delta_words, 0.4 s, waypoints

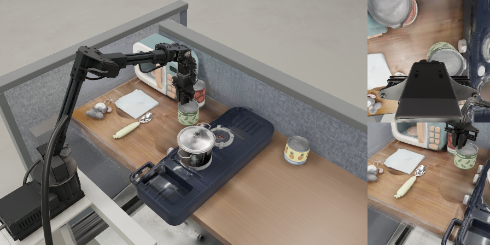R -2 688 852, -1 100 0, 59 1 -80, 6. Camera 787, 0 68 74, 100 0 0

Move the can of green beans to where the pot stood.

R left 40 up 10 near 40 tipaway 0 close 6
